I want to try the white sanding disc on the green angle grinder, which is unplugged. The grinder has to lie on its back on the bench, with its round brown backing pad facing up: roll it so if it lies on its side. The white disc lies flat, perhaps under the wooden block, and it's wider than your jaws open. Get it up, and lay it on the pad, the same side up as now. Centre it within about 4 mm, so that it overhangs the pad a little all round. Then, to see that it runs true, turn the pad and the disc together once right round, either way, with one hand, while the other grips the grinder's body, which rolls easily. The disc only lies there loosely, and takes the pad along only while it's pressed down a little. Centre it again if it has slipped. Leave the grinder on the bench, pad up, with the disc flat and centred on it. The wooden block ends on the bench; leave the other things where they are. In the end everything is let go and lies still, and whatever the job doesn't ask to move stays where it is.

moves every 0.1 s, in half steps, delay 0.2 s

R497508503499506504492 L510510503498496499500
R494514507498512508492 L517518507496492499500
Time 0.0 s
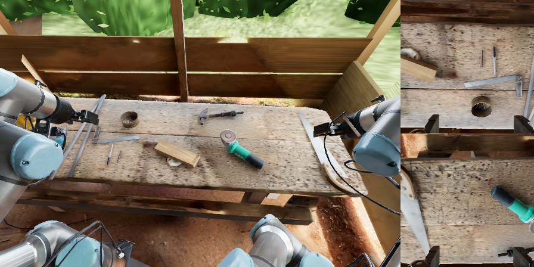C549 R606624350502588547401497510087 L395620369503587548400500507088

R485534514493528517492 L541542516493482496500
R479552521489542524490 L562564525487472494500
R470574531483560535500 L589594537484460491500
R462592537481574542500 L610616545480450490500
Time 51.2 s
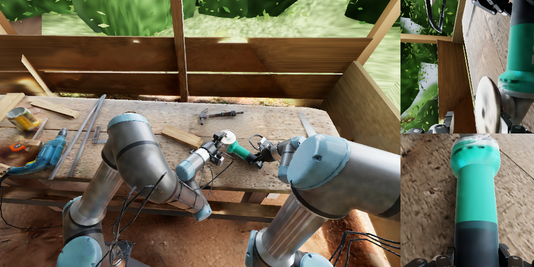C549 R569717384462587532564500577053 L530686402561525575484597481056

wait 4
L500502500
L500506500
L500508500
L500512500
L491510489
L483508478
L474504469
L470502462
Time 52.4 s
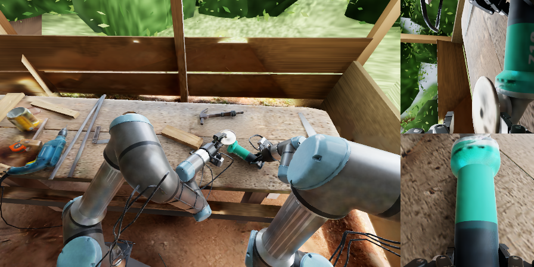C549 R569717384462587532564500577053 L529688401561525575484597481056

L470492462486486498500
L469484464472472496500
L472474467458458494500
L473464471448446493500
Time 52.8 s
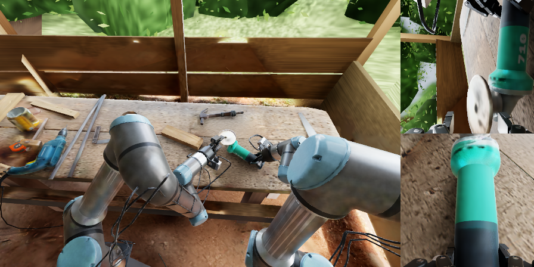C549 R569717384462587532564500577053 L526688397560526576484596479056

L476456476438438492500
L479452479432432490500
L482456484430428490500
L484458485430426490500
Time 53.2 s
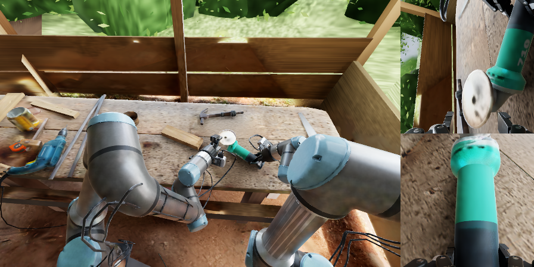C549 R569717384462587532564500577053 L523686394545542579493590456056

L486466490429426491500
L488474490429424491500
L492484493428424491500
L492494498428424491500
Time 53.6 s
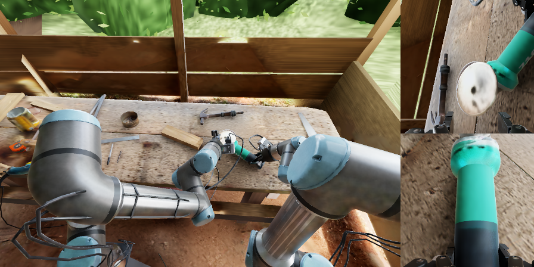C549 R569717384462587532564500577053 L522682393524563573513573433056

L496506501428424491500
L499514502428424491500
L503526505426424490500
L507530506426424490500
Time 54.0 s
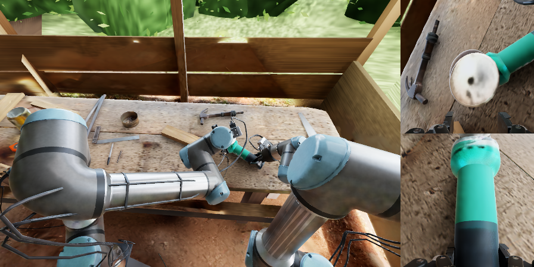C549 R569717384462587532564500577053 L522681393507583556538549422056

L507530506432430490500
L507528506438438492500
L505520504452452494500
L505516504464462495500
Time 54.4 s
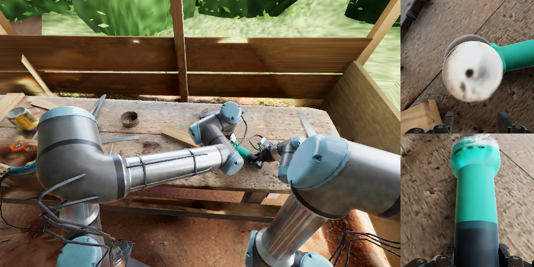C549 R569717384462587532564500577053 L523685393497596529564524427056

L503508503476476497500
L502504501486486498500
L500502500492492500500
hold
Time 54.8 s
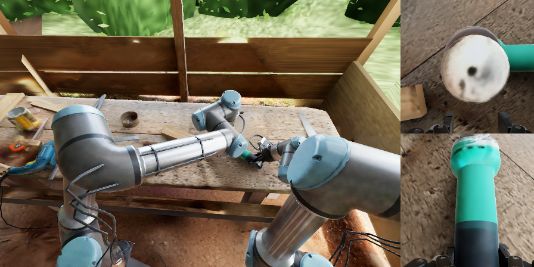C549 R569717384462587532564500577053 L524687394496599511576510436056

hold
hold
hold
hold
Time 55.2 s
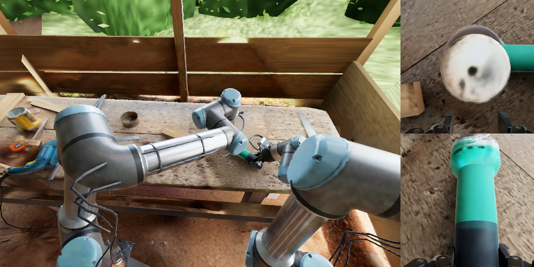C549 R569717384462587532564500577053 L524687394496600509577509437056

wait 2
L499508502
L501518502
L501536504
L501550504
L503552505
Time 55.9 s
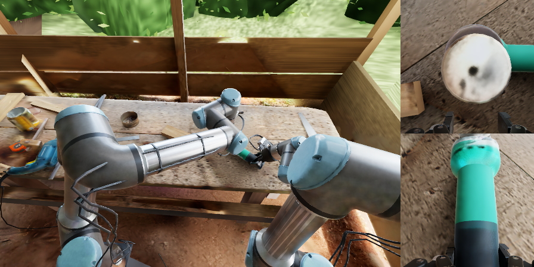C549 R569717384462587532564500577053 L524688394496600508578508438056

L504550507
L507536511
L510524516
L511514518
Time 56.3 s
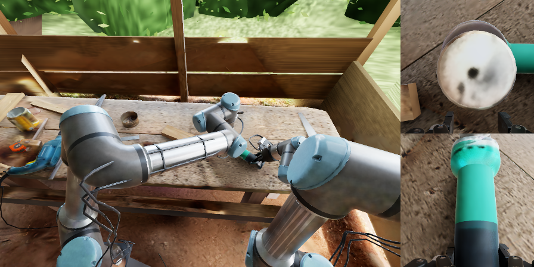C549 R569717384462587532564500577053 L524694394496600508578508438056

L515506521
L517502522
L517500522
L517500522
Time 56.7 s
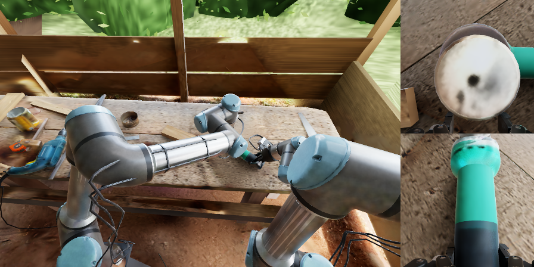C549 R569717384462587532564500577053 L525696396496600508578508438056

L515500521
L512500516
L507500511
L505500506
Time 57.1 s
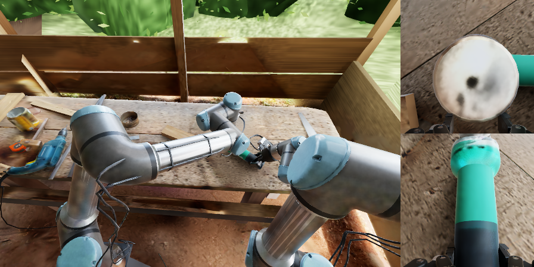C549 R569717384462587532564500577053 L527696399496600508578508438056

L503500503
hold
hold
hold
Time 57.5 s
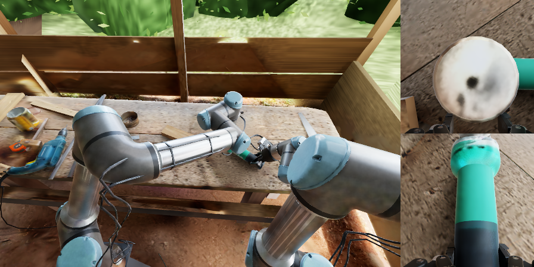C549 R569717384462587532564500577053 L528696400496600508578509438056

L501500502
L503500503
hold
hold
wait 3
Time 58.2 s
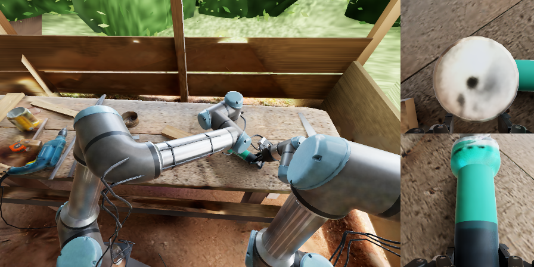C549 R569717384462587532564500577053 L528696400496600509577509437056

L495500494
L492500491
L493488489
L495472490
L504466501
L514466510
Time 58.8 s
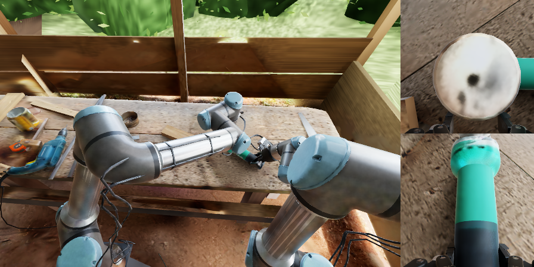C549 R569717384462587532564500577053 L528696400496600508577509437056

L532472533
L547478552
L549490560
L550494563
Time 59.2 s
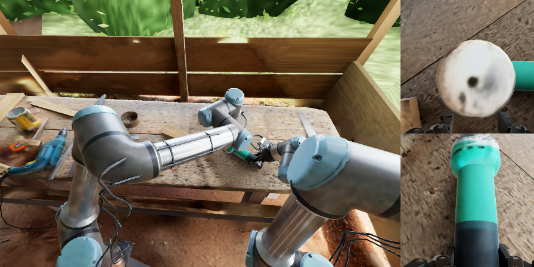C549 R569717384462587532564500577053 L529692401496600509578509437056

L538504549
L526512533
L515512519
L507510511
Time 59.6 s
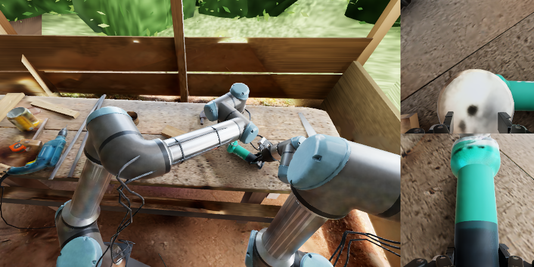C549 R569717384462587532564500577053 L535691408496600509578509437056

L503506505
hold
hold
hold
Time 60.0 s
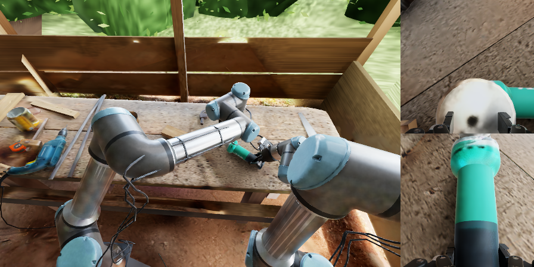C549 R569717384462587532564500577053 L536693410496600509578509437056

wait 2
L502500501
L502502501
L502504501
L502506501
L500508500
L500508500
L500508500
L498508499
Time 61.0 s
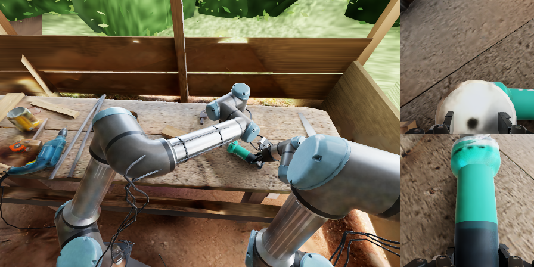C549 R569717384462587532564500577053 L537693410496600509578509437056

L499506498
L499506498
L499506498
L497506497
L497506497
L497506497
L497506497
L497506497
L497506497
L497506497
L497506497
L497506497499514502500
L497506497499526504500
L497506497498554506500
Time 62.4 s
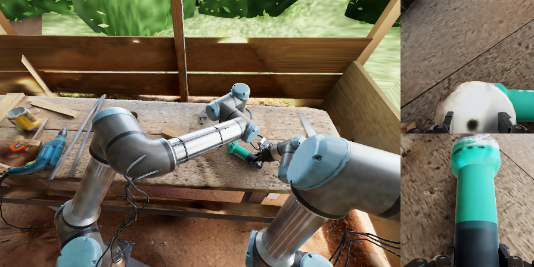C549 R569717384462587532564500577053 L537693411497600509577508437056

L497506497498580508500
L497506497497612511500
L497506497496638513500
L497506497495656515500
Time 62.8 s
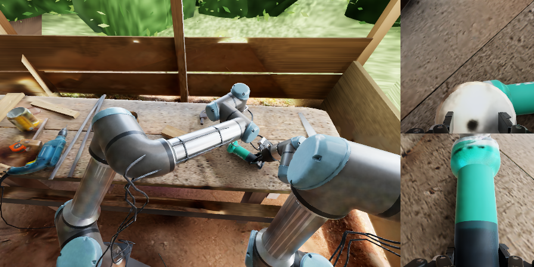C549 R569717384462587532564500577053 L537693411497600509564509423057

L497506497495666517500
L496506499495672517500
L496506499493674517500
L496506499493676517500
